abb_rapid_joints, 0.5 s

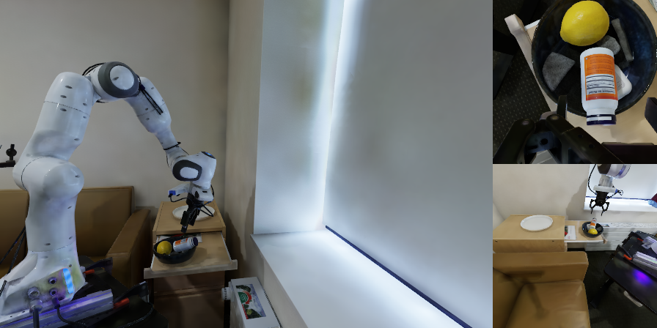R joints 4 19 -9 -132 26 139 37, 482 -4 157, -12 25 -96, 91 42 0, 74. Camera -213 -848 609, 79 60 -15, 61 -79 3
MoveAbsJ [3.8,18.6,-8.6,-132.2,26.3,138.9,36.6], vmax, fine, tool0;
g_MoveTo 73.7;

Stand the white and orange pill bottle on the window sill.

MoveAbsJ [1.1,29.1,-5.4,-127.2,31.5,140.4,28.6], vmax, fine, tool0;
g_MoveTo 74.4;
